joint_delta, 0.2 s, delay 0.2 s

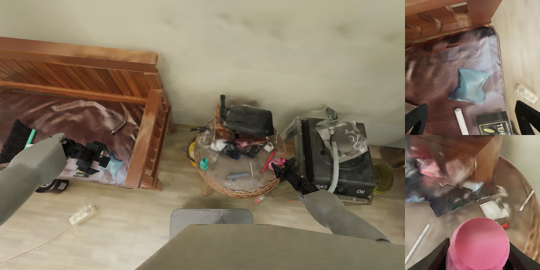R joints 6 -34 36 55 -33 26 12, 401 -323 119, 78 38 -50, 43 -90 -1, 51. L joints 5 61 -42 -73 -25 -20 48, 379 509 235, -2 -21 -98, -94 34 -6, 89. Torso joints -217. Base. Head 0 68. Camera 159 60 1115, 37 0 -93, 0 -100 0

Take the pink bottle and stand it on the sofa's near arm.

R564452463661507421441487 L473528536448646534560501 B500500500
